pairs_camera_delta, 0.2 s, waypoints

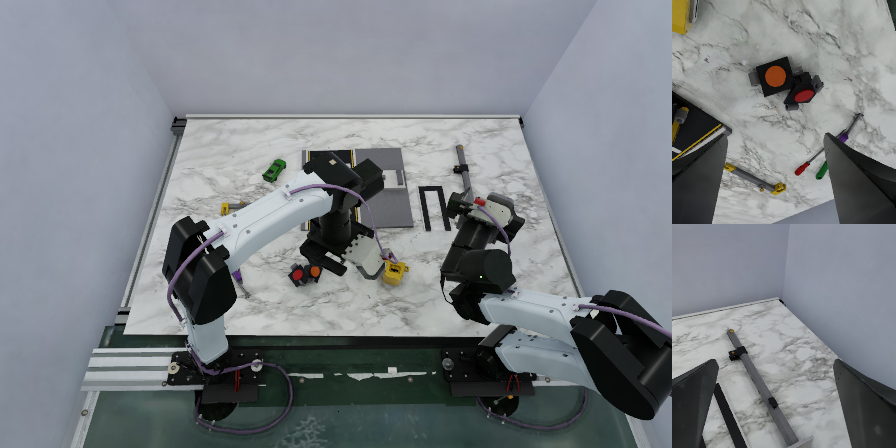R 321 -51 727, 50 -83 24, 85 40 -35, 85. L -23 60 757, 6 63 77, -58 66 -49, 71. Camera 840, 0 -49 -87

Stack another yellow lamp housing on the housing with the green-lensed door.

R: position x=+0 y=+0 z=+0 grip=+1 | L: position x=+63 y=-11 z=+29 rotation rx=-5.0 ry=+21.7 rz=+9.9 grip=+1
